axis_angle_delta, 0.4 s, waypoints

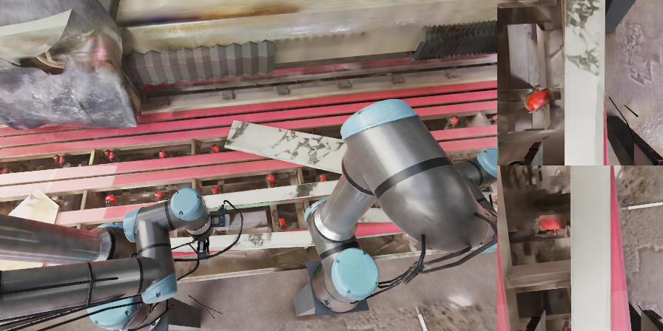R 198 -670 67, 0 0 -100, -99 11 0, 88. L 179 90 62, 0 0 -100, -100 6 0, 87. Camera -105 -40 1002, 50 -3 -86, -11 -99 -2

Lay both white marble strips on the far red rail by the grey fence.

right position: -0.2 -0.1 -1.7; rotation: -0.95 0.31 0.00 0.3; gripper: 7.0
left position: 0.1 0.1 -1.4; rotation: 0.00 -0.02 -1.00 0.3; gripper: 7.0
